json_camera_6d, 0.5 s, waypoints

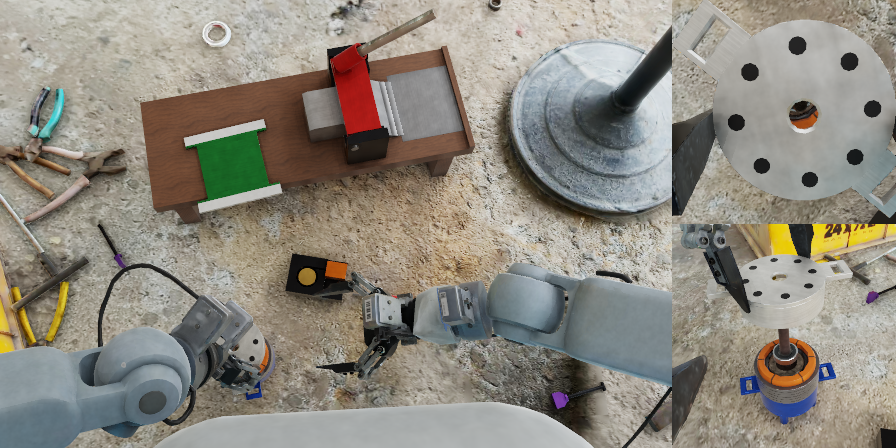R -30 152 945, -91 17 39, -5 -95 30, 101. L -149 181 972, 16 9 98, 79 59 -18, 86. Camera 1197, 0 -29 -96
{"right": {"position": [-0.030, 0.152, 0.945], "rotation": [-0.419, -0.249, -0.873, -0.055, -0.953, 0.298], "gripper": 0.101}, "left": {"position": [-0.149, 0.181, 0.972], "rotation": [0.597, -0.801, -0.028, 0.785, 0.592, -0.183], "gripper": 0.086}}

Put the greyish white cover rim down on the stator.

{"right": {"position": [-0.030, 0.152, 0.945], "rotation": [-0.419, -0.249, -0.873, -0.055, -0.953, 0.298], "gripper": 0.101}, "left": {"position": [-0.149, 0.188, 0.992], "rotation": [0.599, -0.800, -0.028, 0.785, 0.593, -0.180], "gripper": 0.045}}
